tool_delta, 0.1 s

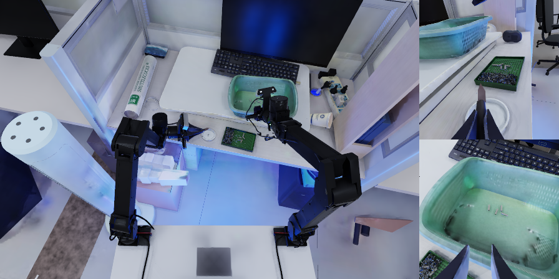R 225 757 607, -15 54 83, 98 -5 21, 23. L -26 881 569, 99 10 14, 13 7 -99, 11. Camera 873, 2 86 51, 100 -2 0

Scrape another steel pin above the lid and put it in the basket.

R479478480511509491499 L500500500500500500489
